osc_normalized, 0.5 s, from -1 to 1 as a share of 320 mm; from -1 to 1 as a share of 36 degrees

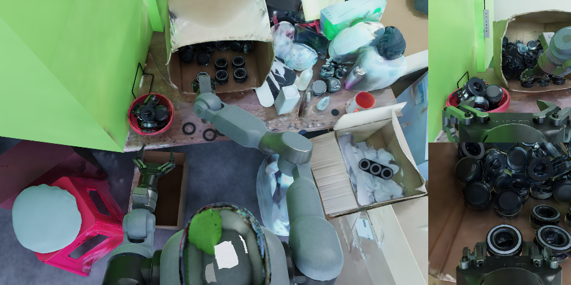R 756 19 42, 76 4 -65, 5 -100 0, 60. L 421 198 156, 96 -17 -24, -18 -98 0, 103. Camera 33 9 1257, 33 -1 -94, -7 -100 -1

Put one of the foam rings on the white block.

[-0.100, 0.000, 0.119, -0.005, -0.004, -0.014, -0.44, 0.000, 0.000, 0.000, 0.000, 0.000, 0.000, -1.00]
